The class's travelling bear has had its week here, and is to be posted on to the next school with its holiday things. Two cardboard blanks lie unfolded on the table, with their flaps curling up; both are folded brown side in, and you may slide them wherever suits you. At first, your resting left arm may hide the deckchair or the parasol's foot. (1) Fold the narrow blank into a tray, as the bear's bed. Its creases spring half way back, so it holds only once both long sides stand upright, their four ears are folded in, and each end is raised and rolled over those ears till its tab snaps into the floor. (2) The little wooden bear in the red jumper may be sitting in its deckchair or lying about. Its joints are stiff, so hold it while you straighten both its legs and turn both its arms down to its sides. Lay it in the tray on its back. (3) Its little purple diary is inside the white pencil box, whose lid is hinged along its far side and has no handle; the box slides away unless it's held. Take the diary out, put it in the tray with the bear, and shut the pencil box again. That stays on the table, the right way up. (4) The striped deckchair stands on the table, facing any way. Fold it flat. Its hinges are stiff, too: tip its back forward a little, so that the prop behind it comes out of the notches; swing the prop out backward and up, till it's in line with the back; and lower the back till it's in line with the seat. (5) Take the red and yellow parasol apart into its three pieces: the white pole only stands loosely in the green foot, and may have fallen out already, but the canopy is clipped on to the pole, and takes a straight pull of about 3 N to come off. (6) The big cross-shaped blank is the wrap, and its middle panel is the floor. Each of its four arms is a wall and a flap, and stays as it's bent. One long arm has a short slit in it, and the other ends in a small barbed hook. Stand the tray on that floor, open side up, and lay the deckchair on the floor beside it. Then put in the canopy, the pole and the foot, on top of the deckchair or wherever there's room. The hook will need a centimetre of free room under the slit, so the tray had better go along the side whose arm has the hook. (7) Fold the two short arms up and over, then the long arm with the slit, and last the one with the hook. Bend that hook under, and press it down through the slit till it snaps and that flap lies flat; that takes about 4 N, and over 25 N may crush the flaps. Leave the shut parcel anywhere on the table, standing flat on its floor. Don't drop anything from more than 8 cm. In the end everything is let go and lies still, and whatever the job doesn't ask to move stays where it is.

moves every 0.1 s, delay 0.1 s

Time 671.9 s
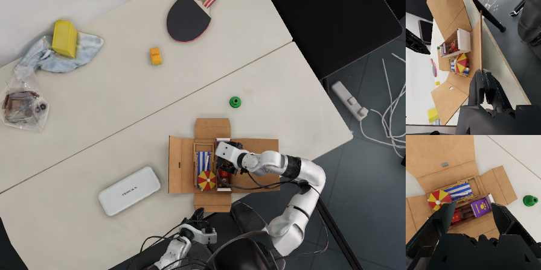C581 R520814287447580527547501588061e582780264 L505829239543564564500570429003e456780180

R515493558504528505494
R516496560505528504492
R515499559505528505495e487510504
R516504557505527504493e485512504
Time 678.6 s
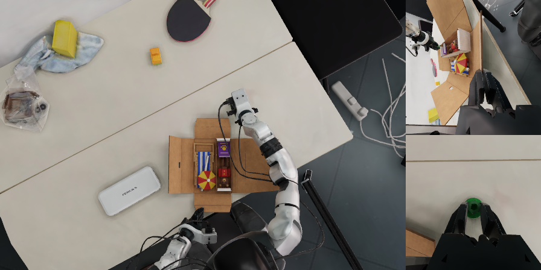C581 R532834331478577559593499536021e564786268 L505829239543564564500570429003e456780180

R491461492503490503490
R484454482503479503490
R477457470503472503490
R471462463502469503490
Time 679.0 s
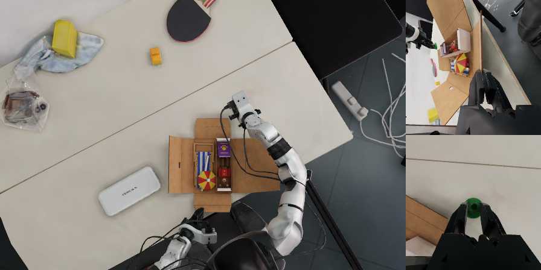C581 R531823324468578553585498553021e571783268 L505829239543564564500570429003e456780180

R469470459502469504490
R469475459502470504490
R468483458502470503490
R468487459503470503490
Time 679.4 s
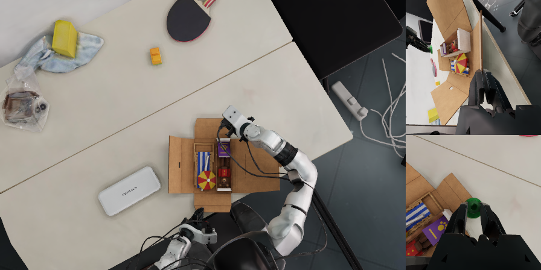C581 R522818310451578538563501578021e576780267 L505829239543564564500570429003e456780180

R468493461503470503490
R467496464504471503490
R464504469504471503490
R461510472503470504490
